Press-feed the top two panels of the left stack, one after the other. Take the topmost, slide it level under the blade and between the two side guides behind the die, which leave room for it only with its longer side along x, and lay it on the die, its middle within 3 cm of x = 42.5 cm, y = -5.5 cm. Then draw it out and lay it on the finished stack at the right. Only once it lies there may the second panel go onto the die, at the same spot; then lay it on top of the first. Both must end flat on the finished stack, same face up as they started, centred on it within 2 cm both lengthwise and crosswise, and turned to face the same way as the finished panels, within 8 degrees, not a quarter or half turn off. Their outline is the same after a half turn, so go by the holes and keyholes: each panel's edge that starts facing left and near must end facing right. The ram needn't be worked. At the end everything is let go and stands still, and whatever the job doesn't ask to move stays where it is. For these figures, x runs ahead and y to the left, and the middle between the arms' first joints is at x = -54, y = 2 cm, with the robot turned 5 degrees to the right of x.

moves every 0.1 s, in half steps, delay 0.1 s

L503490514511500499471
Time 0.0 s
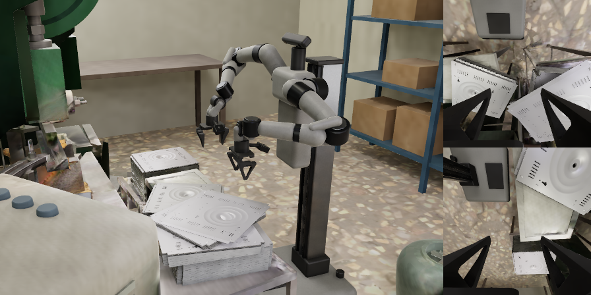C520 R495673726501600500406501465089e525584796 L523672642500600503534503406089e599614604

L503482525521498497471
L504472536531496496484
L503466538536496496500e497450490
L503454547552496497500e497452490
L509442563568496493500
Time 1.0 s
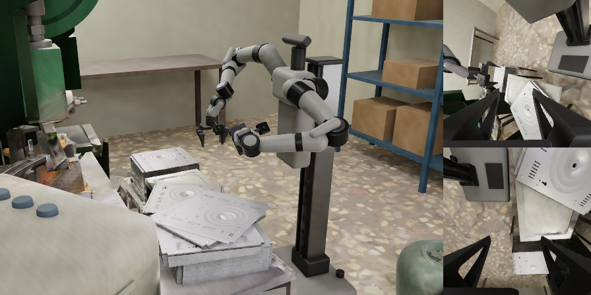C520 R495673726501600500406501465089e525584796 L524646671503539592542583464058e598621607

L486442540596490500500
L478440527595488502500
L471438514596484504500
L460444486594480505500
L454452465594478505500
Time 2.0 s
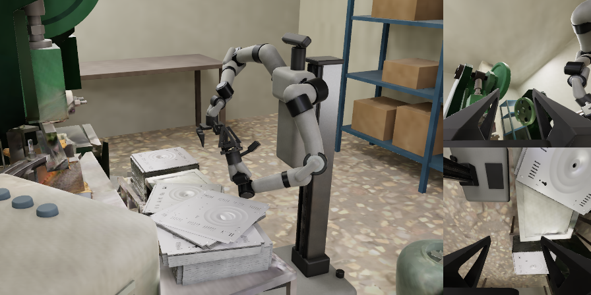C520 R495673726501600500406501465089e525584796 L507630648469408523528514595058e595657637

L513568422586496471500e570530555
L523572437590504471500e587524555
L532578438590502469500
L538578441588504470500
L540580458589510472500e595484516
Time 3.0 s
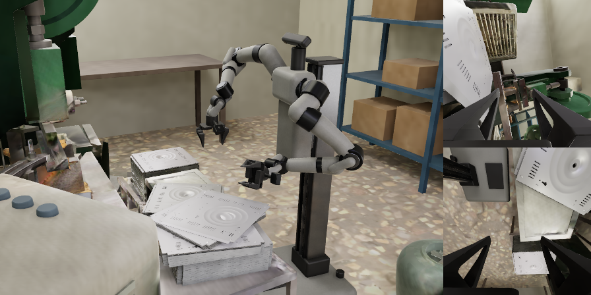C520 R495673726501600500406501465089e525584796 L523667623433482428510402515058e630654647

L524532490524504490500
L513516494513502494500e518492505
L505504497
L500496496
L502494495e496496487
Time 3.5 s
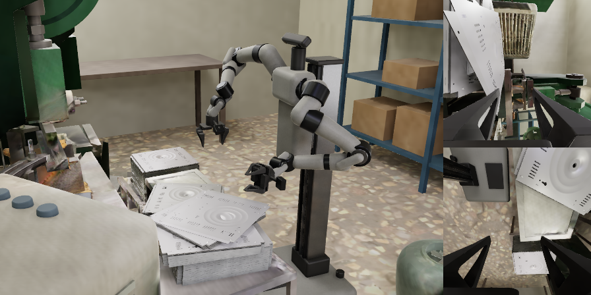C520 R495673726501600500406501465089e525584796 L526671623431491428506400506058e636652648

L502494495e491494478
L500492496e491492473
L500494496e490494476
L501496497e490494476
Le490494476
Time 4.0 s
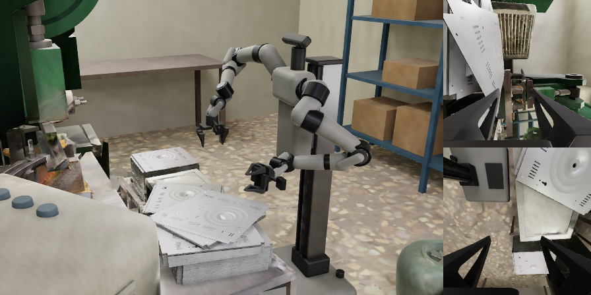C520 R495673726501600500406501465089e525584796 L526671622432490428506400507058e636652649

Le490492476
Le490492476
Le490492476
L506506499500500500472
L512512496500500500472
L526528494502502499484
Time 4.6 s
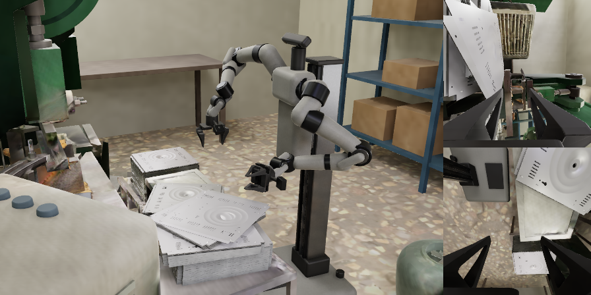C520 R495673726501600500406501465089e525584796 L527671622431490428506400507029e638651649

L536540491
L547562490503502496500e531474496
L549572491e515466459
L536556473502498495500
L527538455503490492500
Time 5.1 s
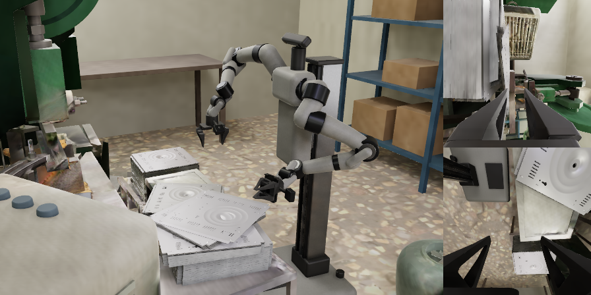C520 R495673726501600500406501465089e525584796 L536684618430493429505400504029e643647649

L522514445502484495500
L524510444504482496500
L518504455503486496500
L511502472501490497500
L505502487
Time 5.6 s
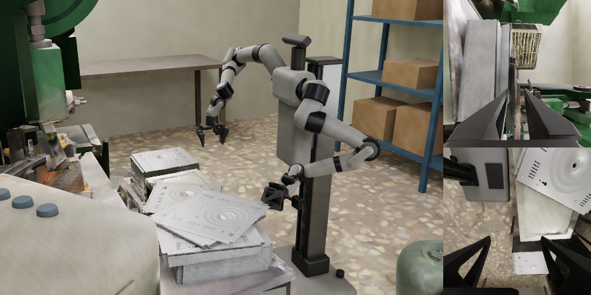C520 R495673726501600500406501465089e525584796 L540686607439497421502400503029e643646646

L503500492
L502500495
L502500495
L503502496
L503502496
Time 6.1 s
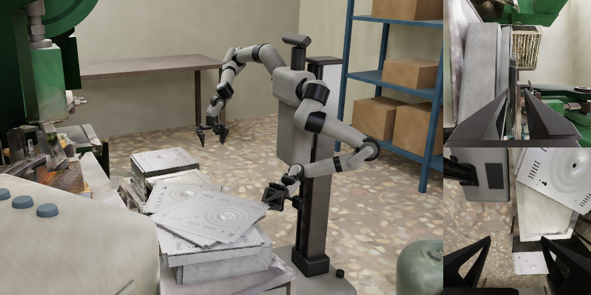C520 R495673726501600500406501465089e525584796 L540686607439497421502400503029e643646646

hold
hold
hold
hold
L497498499500500500488
L497496499500500500488
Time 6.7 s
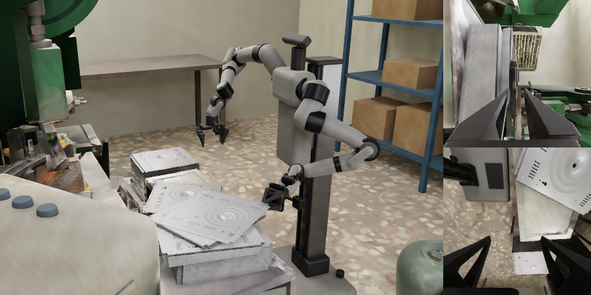C520 R495673726501600500406501465089e525584796 L540686606440497420501400503020e642646646

L497496499502500499476
L498498501502502499483
Le504502507
L497498504e503504510
L497498504e503504510
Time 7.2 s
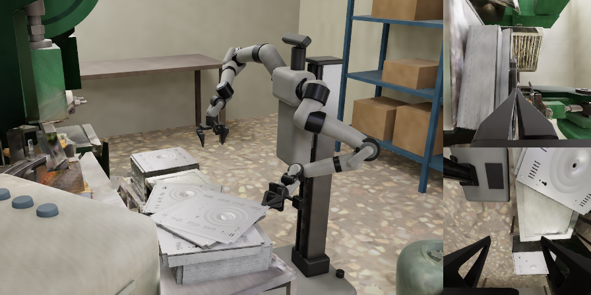C520 R495673726501600500406501465089e525584796 L540686605440498420501400502002e642646646

L500498504
L499488503496502502498
L499478503494500505498e500496496
L488456504487498509498e495510507
L477438507482498513498
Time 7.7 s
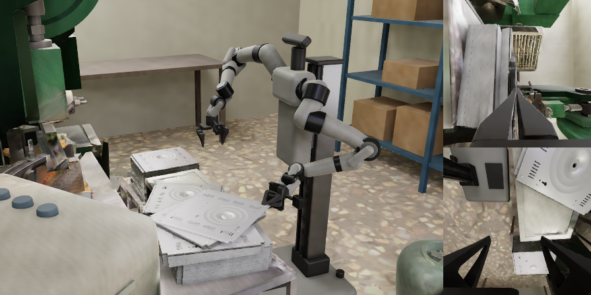C520 R495673726501600500406501465089e525584796 L540682606440493420503400507002e639648644

L441426520483496515498
L417426530484496512498
L396412534484500512498e403546481
L390402534484502512498e393540482
L390406543490508512498
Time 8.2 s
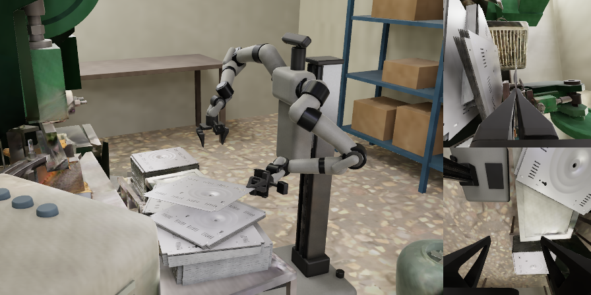C520 R495673726501600500406501465089e525584796 L521667613442481421508402517002e624653640

L390410548494512510498
L391408550495520507498
L387406551496526506498
L388408549497530504498e415480468
L387412551501532502498e422482478
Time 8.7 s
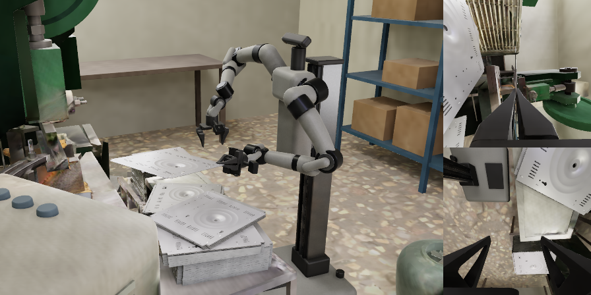C520 R495673726501600500406501465089e525584796 L494649625429481432511402515002e599651630

L384422549504534498498
L382420541504534498498
L375428541504534496498
L376430528504530496498e408446476
L377424512504524498498e408440481
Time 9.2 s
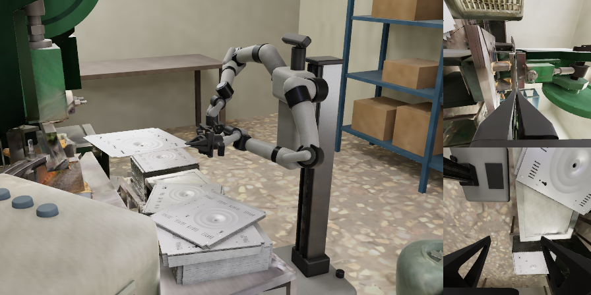C520 R495673726501600500406501465089e525584796 L461636636410494457505400503002e578643625

L380424506501520502498
L399436503502514504498
L418450501501510502498e437456504
L445466501e456460497
L463464503496504504498
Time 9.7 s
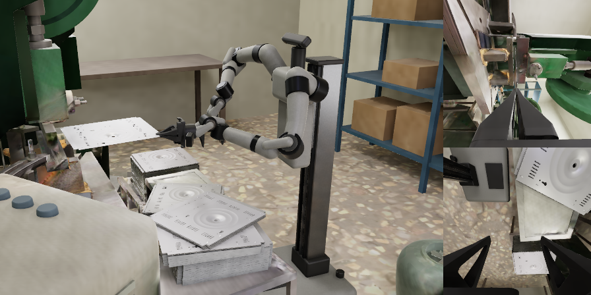C520 R495673726501600500406501465089e525584796 L442628633407498464502400501002e565635624

L482476513498504505498
L492486515
L496488511
L495488509
L495488509
L497488508
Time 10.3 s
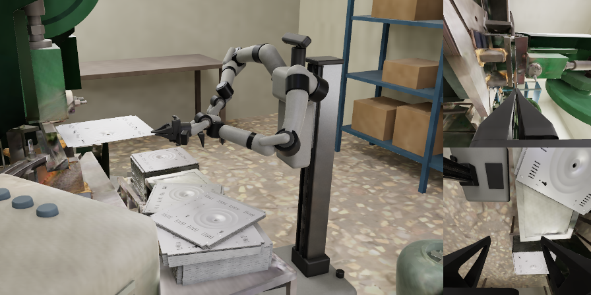C520 R495673726501600500406501465089e525584796 L440627634406497465503400501002e562632624

L498488510
L499492507
L500494504
L500496504
L500498504
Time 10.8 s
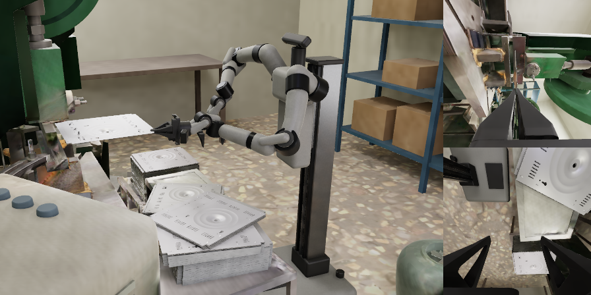C520 R495673726501600500406501465089e525584796 L439625634406496466504400501002e561632624

hold
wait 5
L497508499501500497498
L496516496
L489524492
L485532487
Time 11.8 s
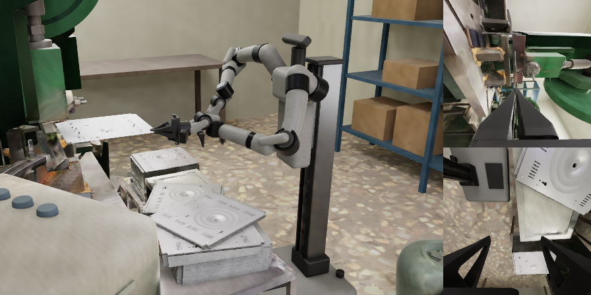C520 R495673726501600500406501465089e525584796 L438627635406495467504400502002e560633626

L479530486
L476524483
L467504474
L459486462
L455482458
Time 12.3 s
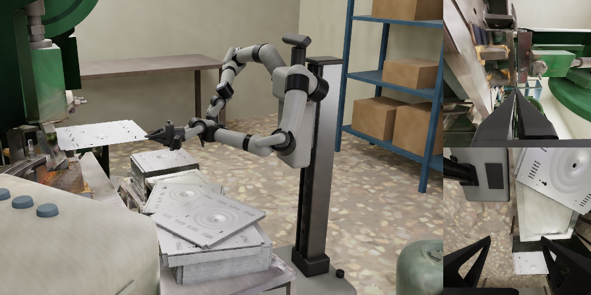C520 R495673726501600500406501465089e525584796 L431631634405497468502400502002e557633628

L454484460e469498524
L454488465e469500527
L456494466
L459502467
L462494463
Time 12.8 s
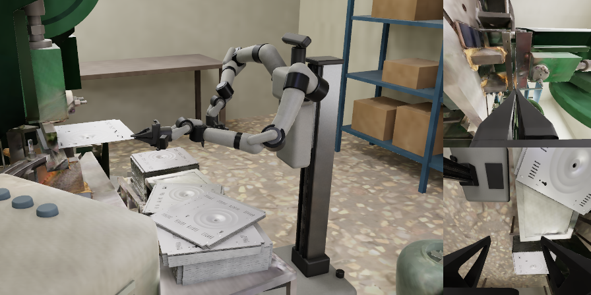C520 R495673726501600500406501465089e525584796 L420630628405497468502400503002e549631634

L465490461
L464488469e469492528
L467490469e470494530
L470500470506498499498
L472504476
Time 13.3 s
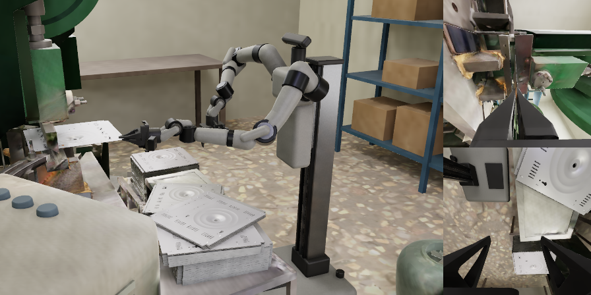C520 R495673726501600500406501465089e525584796 L411630623405497468502400502002e542626640

L474494470
L477488471
L479492475
L480494477e476476523
L482494478e475474526
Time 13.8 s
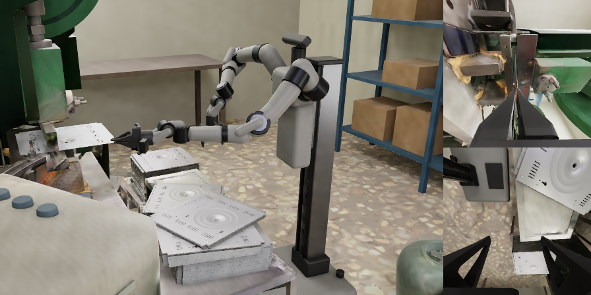C520 R495673726501600500406501465089e525584796 L405630619405497467502400502002e536620644

L485496483
L484500486
L489502483
L492502484504496500498
L495506489
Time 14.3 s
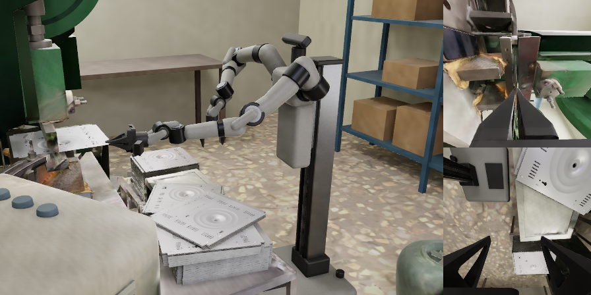C520 R495673726501600500406501465089e525584796 L402631616406497467503400502002e531612649

L496506496504498498498
L498512496504498496498
L500518496506498495498
L503520496507500496498
L504522494507498496498
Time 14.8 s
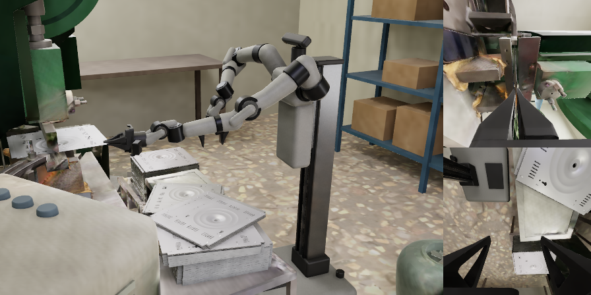C520 R495673726501600500406501465089e525584796 L401630617406497466502400503002e528608653

L504520494505498497514
L505518493505498497514
L505520491506498495511
L506524490506498495500
L505522493504500496500
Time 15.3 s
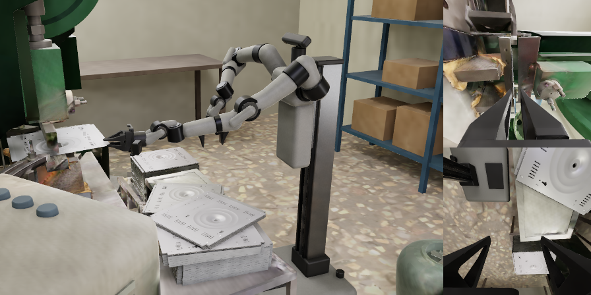C520 R495673726501600500406501465089e525584796 L401630616406498466502400501014e528609654

L504516494
L504514494
L503510496
L500506500
hold
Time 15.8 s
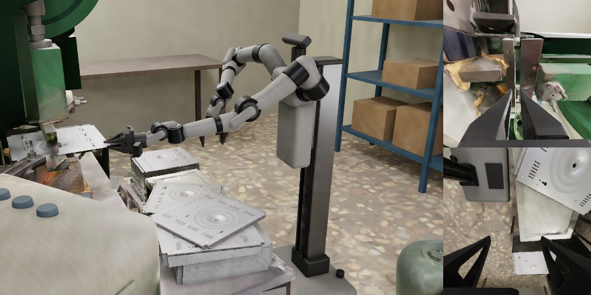C520 R495673726501600500406501465089e525584796 L401632616406499466501400500014e528609654

hold
hold
hold
hold
hold
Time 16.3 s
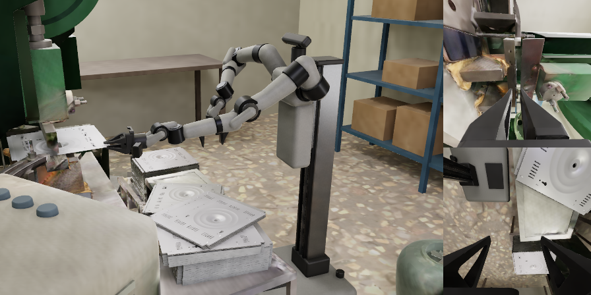C520 R495673726501600500406501465089e525584796 L401632616406499466501400500014e528610654

hold
hold
hold
hold
hold
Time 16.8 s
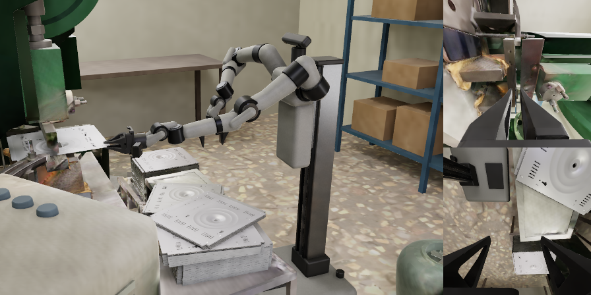C520 R495673726501600500406501465089e525584796 L401632616406499466501400500014e528610654

L500500500500500500485
L500500500500500500485
hold
hold
hold
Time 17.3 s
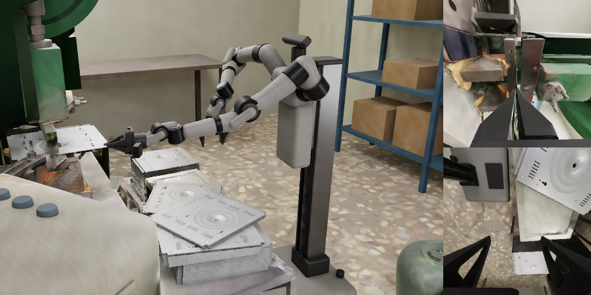C520 R495673726501600500406501465089e525584796 L401632616406499466501400500002e529612654

hold
L504500500499500503498
L509500500497500504498
L513500500496500506498
L516504496497500508498e525546474
Re499480489 L518502505e526540476
Re498476487 L519496511
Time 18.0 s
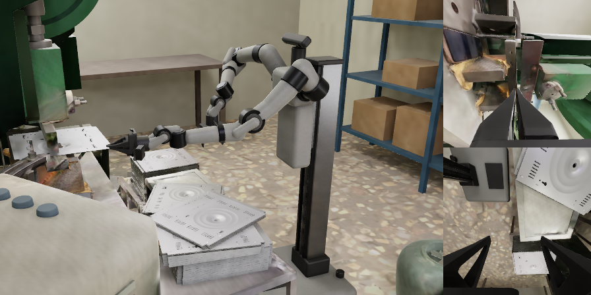C520 R496674727502600500406502466089e525585795 L404634615406496466504400501002e533622650

R488502490502502499500 L521498516
R487510482502506495500 L521496525
R489528478504512485500 L523496529
R490538471505516478500 L526496530
R481548453502522472500 L528496531
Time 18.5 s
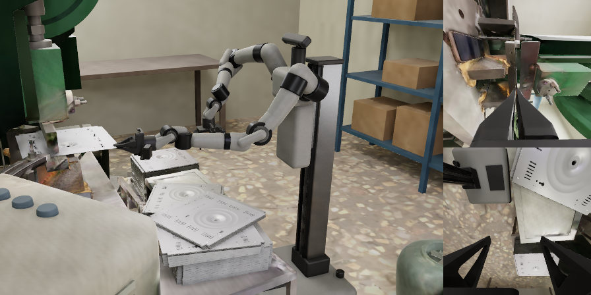C520 R491676722508600502404508473089e519589789 L411634617406496465504400501002e541633648

R481556443499530467500 L532496533
R481556438493536463500 L534496537
R486552440489538463500e469564446 L537496538
R486542449482540469500 L539496539
R488534457480542472500 L542496540e540524478
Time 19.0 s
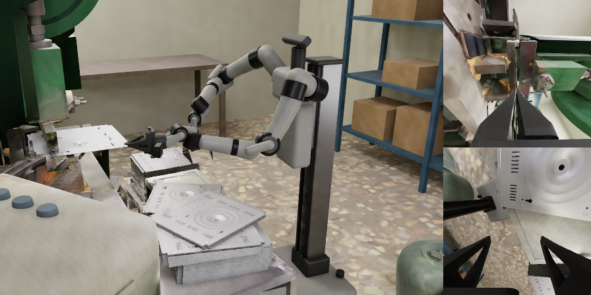C520 R482688707535592482407537505089e511607779 L421633623406496465504400501002e550643645

R489526468479542475500 L545496542e542520472
R495522476476542474500 L549498540
R497514479473540478500 L553500540
R496510487474540479500 L553500549
R498504496473542478500 L556498550e546510471
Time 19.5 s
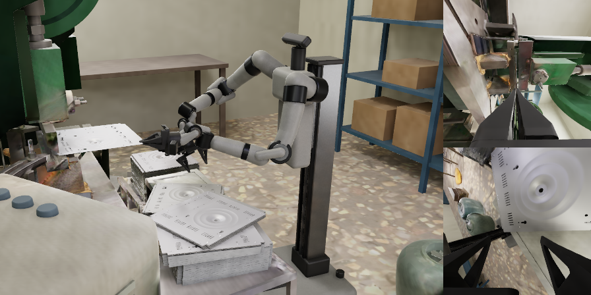C520 R478690701539577450420555524089e514620781 L433633628407496465504400502002e561649641

R498498501471542478500 L560494549e546500462
R501490506470538479500 L556506537498516505498
R502486508470538479500 L553520525496526511498
R498480519471540477500 L547550528495542513498
R500476522470538475500 L549566514495548516498e592492448
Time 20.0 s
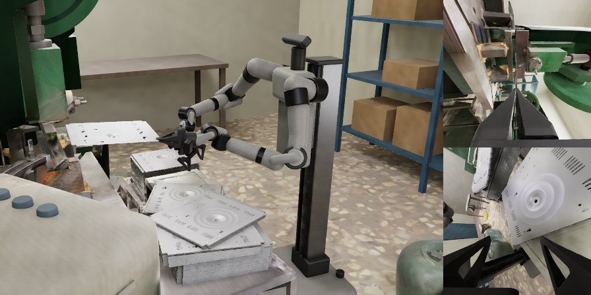C520 R476686704526552419443576531089e524628791 L446637636402489482510401503002e575650633

R499470534469536473500 L552568515496552515498e581480447
R497464539468536471500 L552566523496554511498
R493456555471534468500 L556562515498554505498
R494452561470530466500 L562558507500554500498
R492446569470524466500 L572542491500554496498
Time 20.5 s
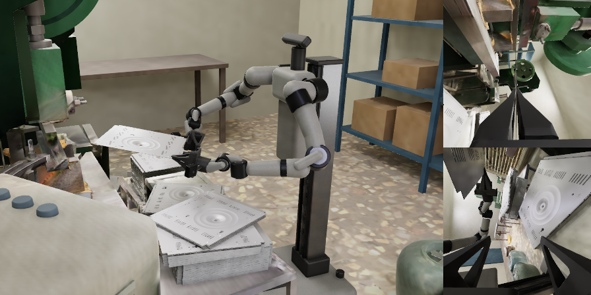C520 R475674716509521403473595518089e534625801 L461656641407484532517401500002e590644621

R493446571472520465500 L579528483499554494498e509452460
R487456564480516470500 L584504467500548491498e508448462
R487468555486512476500 L589498458501542488498
R488474539489510483500 L579490461502534490498
R486480531493508486500 L558482460501522493498
